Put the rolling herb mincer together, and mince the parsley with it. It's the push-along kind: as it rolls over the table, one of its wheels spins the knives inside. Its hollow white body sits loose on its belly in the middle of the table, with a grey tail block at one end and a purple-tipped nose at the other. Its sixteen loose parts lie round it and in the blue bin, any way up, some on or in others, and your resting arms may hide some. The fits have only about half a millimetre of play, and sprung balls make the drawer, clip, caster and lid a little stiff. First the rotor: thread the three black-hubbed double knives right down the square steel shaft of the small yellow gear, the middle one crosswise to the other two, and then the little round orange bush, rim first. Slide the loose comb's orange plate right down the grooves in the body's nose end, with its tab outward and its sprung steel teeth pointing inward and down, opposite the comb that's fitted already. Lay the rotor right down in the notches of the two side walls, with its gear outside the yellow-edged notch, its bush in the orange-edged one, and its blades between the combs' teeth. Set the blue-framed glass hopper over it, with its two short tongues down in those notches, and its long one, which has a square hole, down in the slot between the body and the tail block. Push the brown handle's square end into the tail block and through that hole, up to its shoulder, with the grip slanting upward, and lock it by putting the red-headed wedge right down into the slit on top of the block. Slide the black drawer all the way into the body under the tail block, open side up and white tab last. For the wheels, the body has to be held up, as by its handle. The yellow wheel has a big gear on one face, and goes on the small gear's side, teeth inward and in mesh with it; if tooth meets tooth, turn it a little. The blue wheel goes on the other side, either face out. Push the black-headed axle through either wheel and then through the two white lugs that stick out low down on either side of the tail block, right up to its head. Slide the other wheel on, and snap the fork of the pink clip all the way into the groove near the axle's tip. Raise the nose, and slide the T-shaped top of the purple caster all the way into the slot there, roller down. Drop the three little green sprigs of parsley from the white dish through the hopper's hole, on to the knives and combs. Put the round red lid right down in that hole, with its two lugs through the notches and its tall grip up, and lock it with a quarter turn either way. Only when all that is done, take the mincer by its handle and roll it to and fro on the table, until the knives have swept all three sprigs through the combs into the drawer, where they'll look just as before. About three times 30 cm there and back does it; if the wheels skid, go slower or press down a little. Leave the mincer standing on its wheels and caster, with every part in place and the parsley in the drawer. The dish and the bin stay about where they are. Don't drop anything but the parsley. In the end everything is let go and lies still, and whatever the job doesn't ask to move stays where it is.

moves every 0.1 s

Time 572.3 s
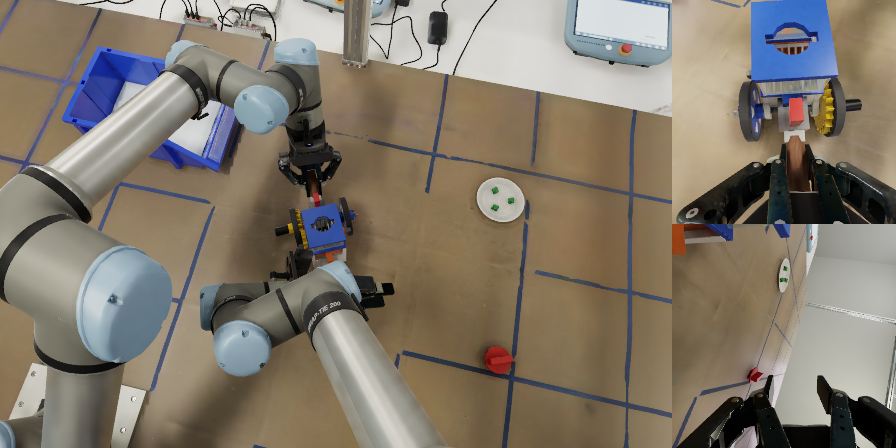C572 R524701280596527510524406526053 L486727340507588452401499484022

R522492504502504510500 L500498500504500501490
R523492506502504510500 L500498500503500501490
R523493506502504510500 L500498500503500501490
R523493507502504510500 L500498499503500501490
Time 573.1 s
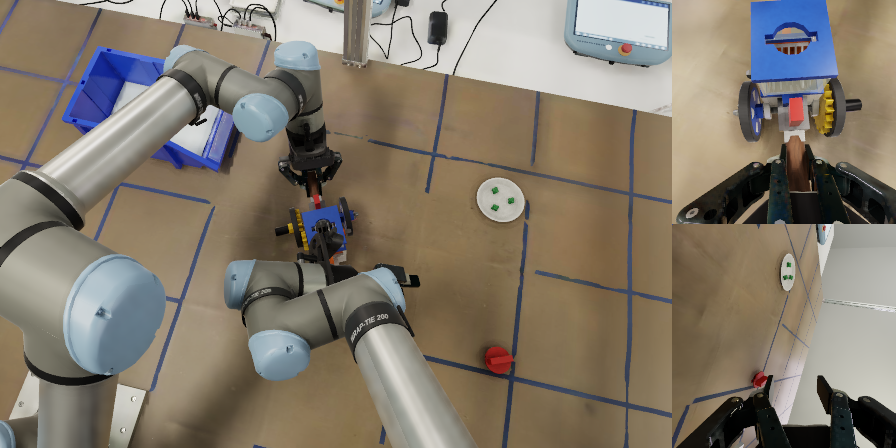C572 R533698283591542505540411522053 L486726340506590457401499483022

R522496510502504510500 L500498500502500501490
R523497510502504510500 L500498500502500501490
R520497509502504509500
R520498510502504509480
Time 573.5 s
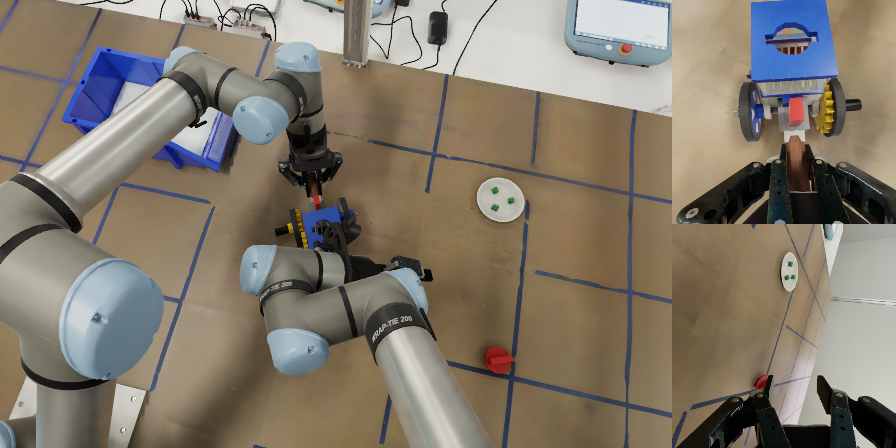C572 R538697286587549503548414519053 L486725340505591459401498483022

R520499510502504509480 L501499500501500500490
R521499511502504510480
R521500512502504510490 L500500500501500500490
R522500513502504510495 L500500500
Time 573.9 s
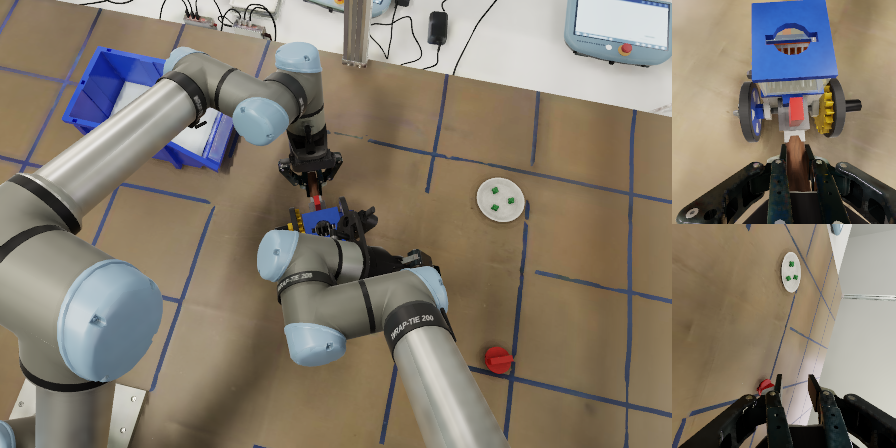C572 R543697288583556501555418517033 L486725340505591460401498483022

R520500512502503509500 L500500500
R520500513502503509500
R519500514503503509500
R519501514503504509500
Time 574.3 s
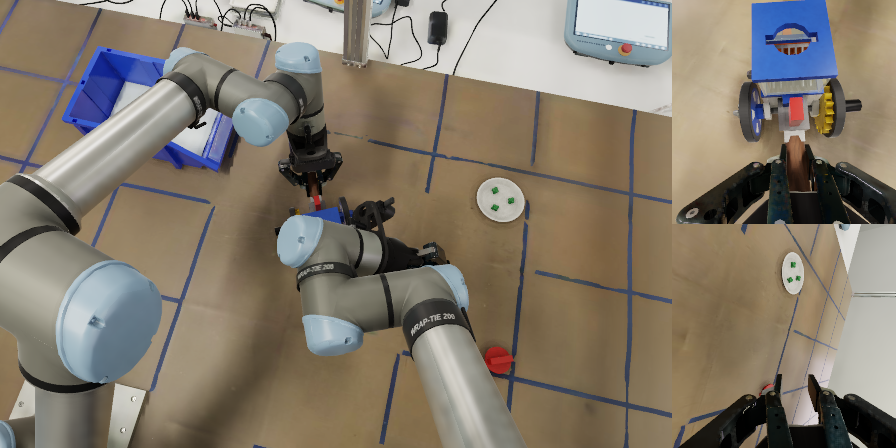C572 R548697291578562500561422514033 L486725340505592460401498483022

R520501515503504510500
R520501515502504510500
R519501515502504510500
R519502516502504509500
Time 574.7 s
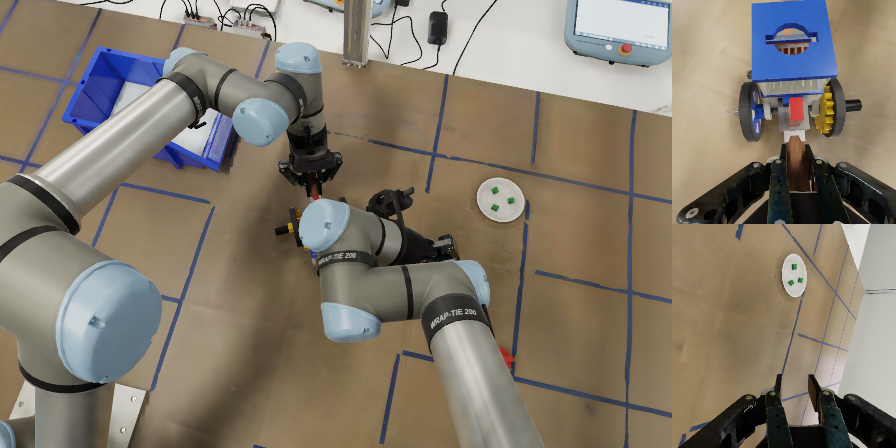C572 R552698295573568498568427511033 L486725340505592460401498483022

R519502516502504509500
R519503516502504509500
R519504516502503509500
R519504517502503509500
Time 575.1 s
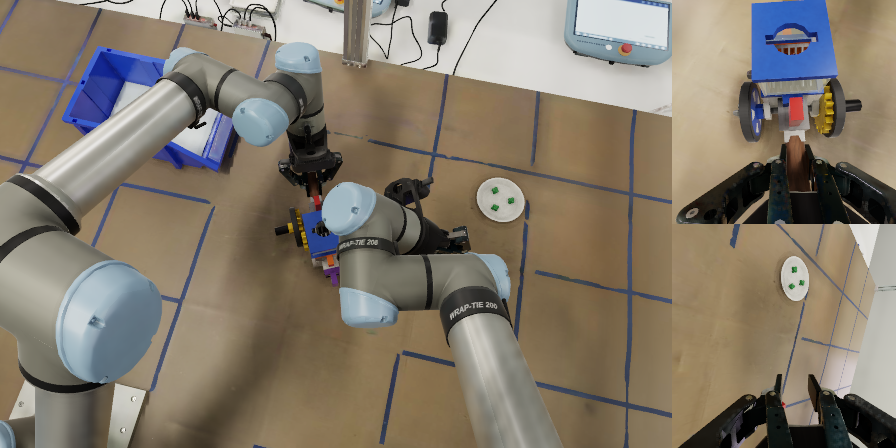C572 R556699299568574497574433508033 L486725340505592460401498483022

R519505517502503509500
R515504514502503507500
R515504514502503507500
R515504514502503507500
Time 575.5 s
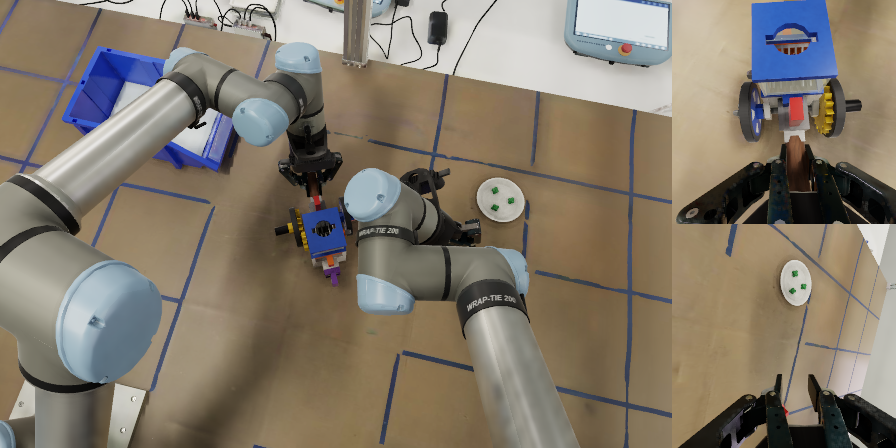C572 R560700302562578497578438505033 L486725340505592460401498483022

R516505515502503508500
R517506516502504509500
R517506517502504509500
R517506517502504509500
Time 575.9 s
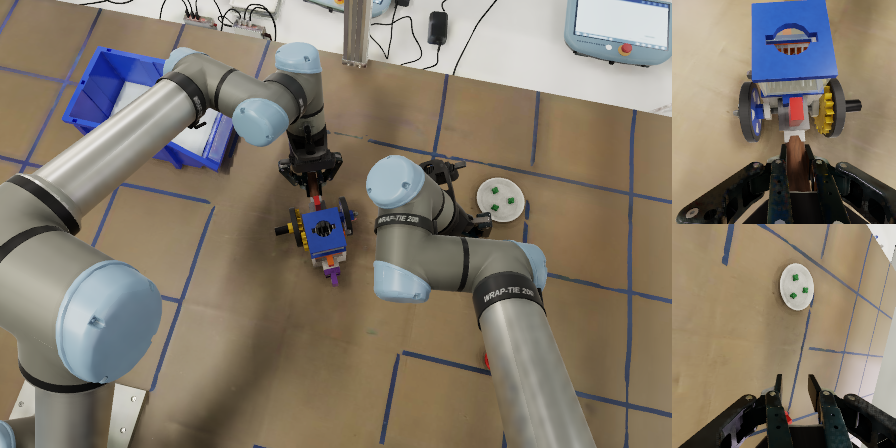C572 R563702306557582496582443502033 L486725340505592460401498483022

R515505515502503508500
R515506515502503507500 L500500500501500500514
R515506516502503507500 L500500500501500500511
R516507517502503508500 L500500500501500500511
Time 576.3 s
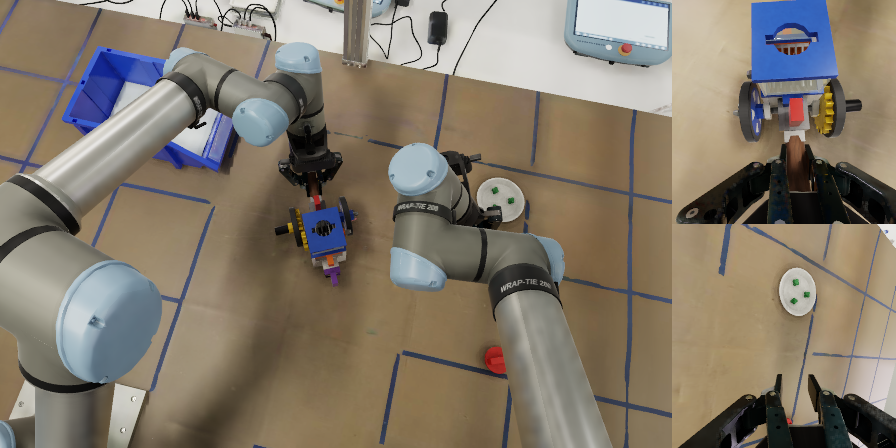C572 R567703310551586496586449499033 L486725340505592460401498483023

R516507518502503508500 L500500499500500500511
R516507518502503508500 L500499499500500500510
R516507518501503508500 L501498499
R516507517501503508500 L501498500
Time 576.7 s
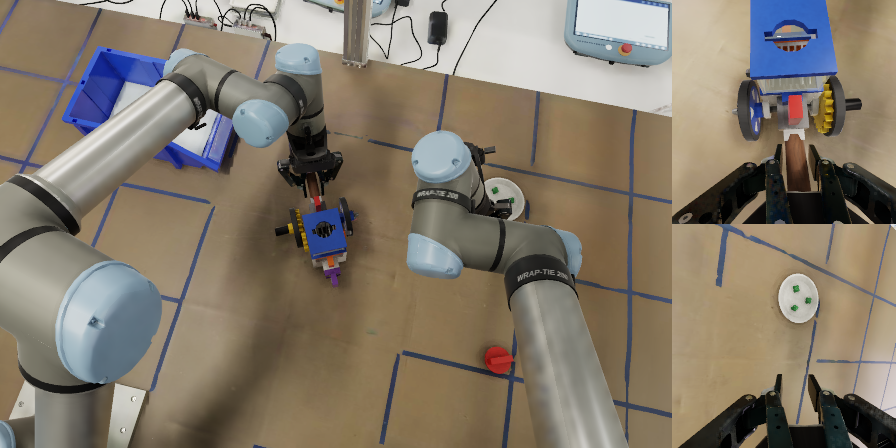C572 R570705314545589496589455497033 L486725340505592460401498483033

R516508517501503508500 L501498500
R516508517501504508500 L500498502
R515509517502504508500 L500498503
R515509518502504508500 L500498504
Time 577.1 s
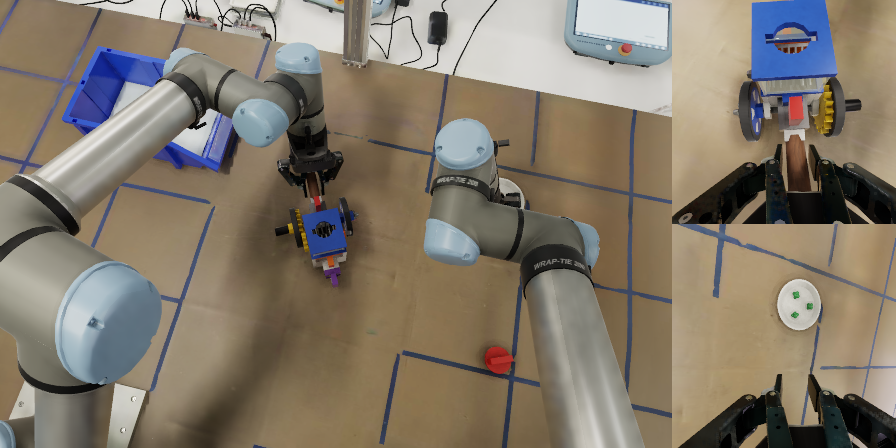C572 R574707318539592496592461494033 L486725340505592460401498483033

R515509518502503508500 L499498504
R515509518502503508500 L499499504
R515509518502503508500 L498500505
R513507515501503506500 L499501504
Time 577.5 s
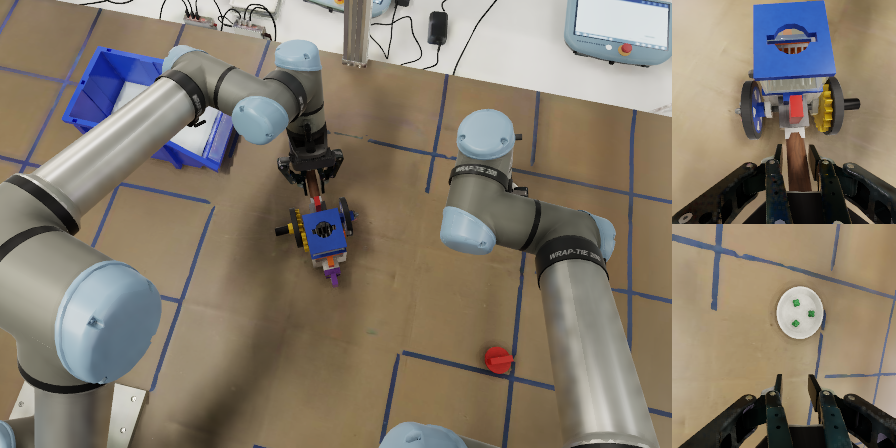C572 R577709323532595496594467491033 L486724341505592461401499483033

R513508515501503506500 L498500505499499499500
R513508515501503506500 L498500506
R513509516501503507500 L498499508
R514510517501503507500 L498499509
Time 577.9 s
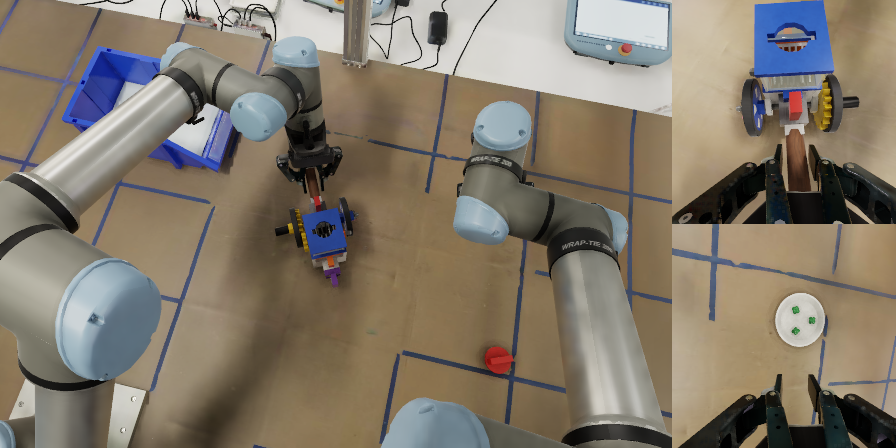C572 R579711326527596496595472489033 L486723342506592460401499483033

R514510517501503507500 L498499509499499499500
R514510518501503507500 L498499509
R514510518502503507500 L498499509499499499500
R512509515502502506500 L498499508
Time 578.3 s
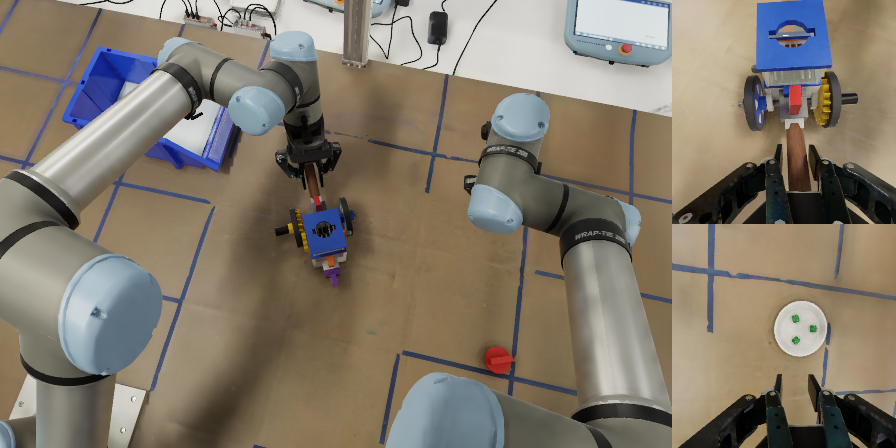C572 R582714331522598497597478486033 L486722344507591460402500482033

R512509515502502506500 L498499508500499499500
R512510515501502506500 L498499508
R512511516501503506500 L497499509500498499500
R512512517501503507500 L497499509
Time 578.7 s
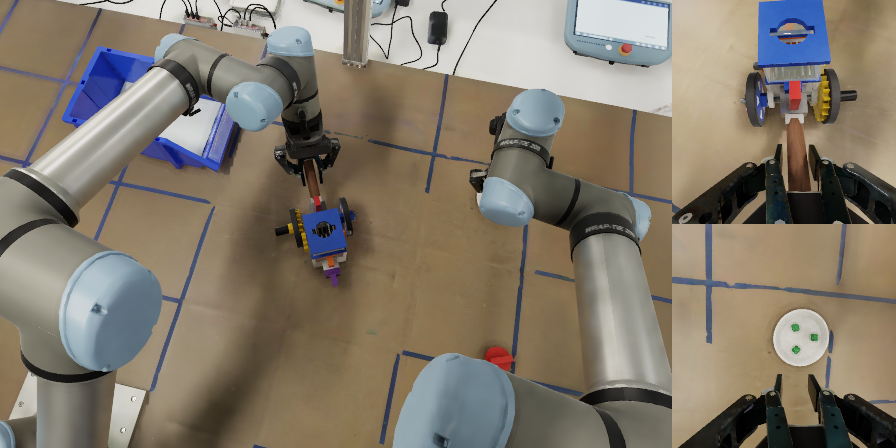C572 R585716335517599498597483484033 L485722346508591460402501481033

R513512517501503507500 L497499509499498499500
R513512517501503507500 L497499509
R513512517501503507500 L498499509
R511510515501502506500 L498499508499499499500
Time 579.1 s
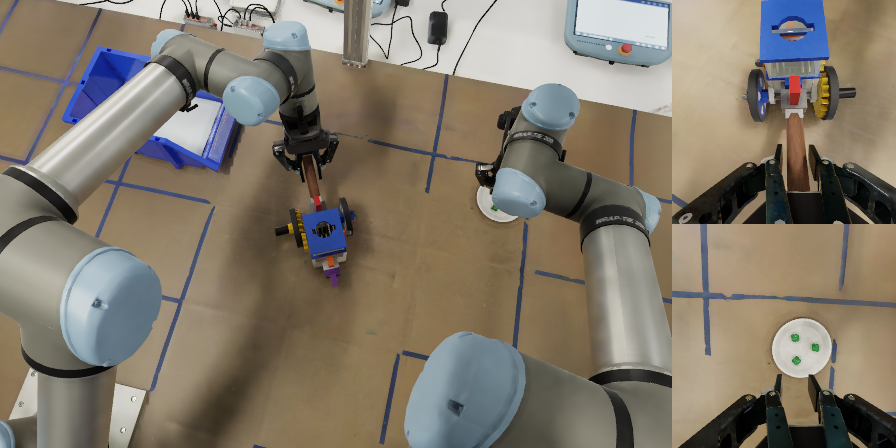C572 R587719339511599498598489482033 L485721347510591460402501480033

R510510514501502505500 L498500507
R509510512501502505500 L498500506
R509509511501502504500 L498501505
R508509510501502504500 L499501505
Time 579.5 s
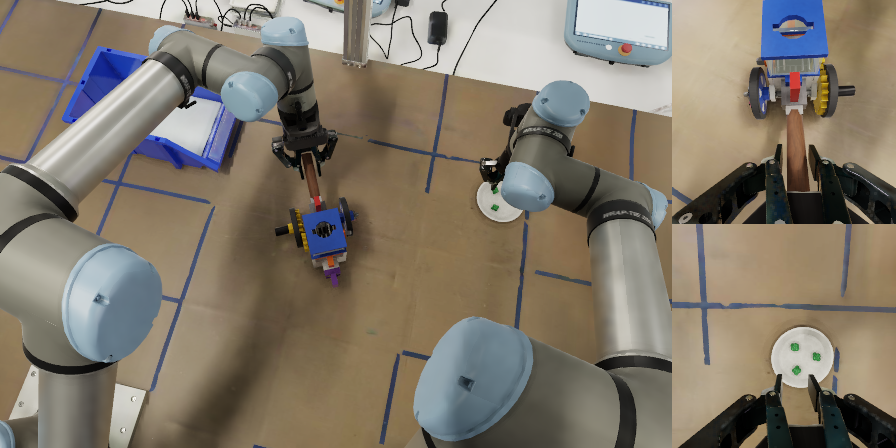C572 R589721342506600499598493480033 L485720349510591459402502479033

R507508510501502503500 L499501505
R507508509501502503500 L499501504500499499500
R506507508501501503500 L499501504
R506507507 L499502503
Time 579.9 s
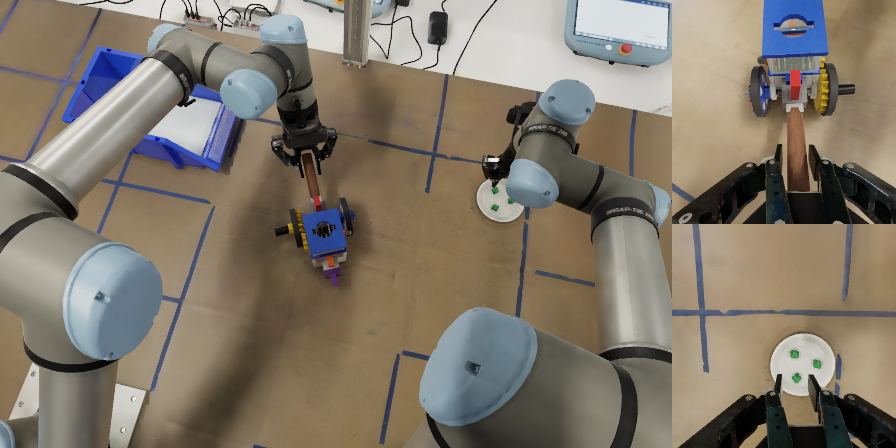C572 R590723344504600499598496479033 L485720350511591459402502479033

R506506506500501502500 L499502503
R505505505 L499501503
R504504504 L499501502
R504504503500501501500 L499501502
